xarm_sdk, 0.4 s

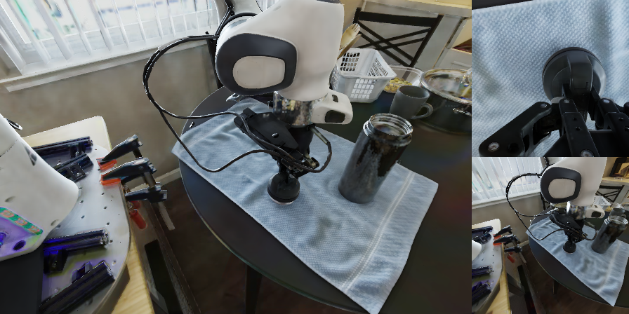R 475 -138 82, -1 -1 -100, -8 100 -1, 20. Camera 215 -395 483, 33 64 -69, 87 -49 -4
arm.set_servo_cartesian([475.5, -138.5, 82.0, -179.6, -0.6, -175.7])
arm.set_gripper_position(189)

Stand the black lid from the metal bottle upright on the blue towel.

arm.set_servo_cartesian([487.0, -145.7, 75.3, -180.1, -0.1, -174.2])
arm.set_gripper_position(0)
